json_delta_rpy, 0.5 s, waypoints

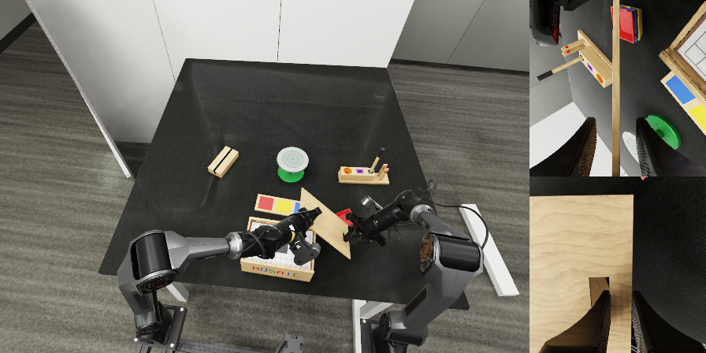R 265 -232 89, -18 59 -78, -26 -80 -54, 16. L 275 -88 198, 61 -53 -59, -17 63 -75, 29. Camera -137 33 999, 57 2 -82, 6 -100 2

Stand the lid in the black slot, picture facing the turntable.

{"right": {"grip": 0.00}, "left": {"position": {"x": 0.1, "y": -0.1, "z": 0.1}, "grip": 0.00}}
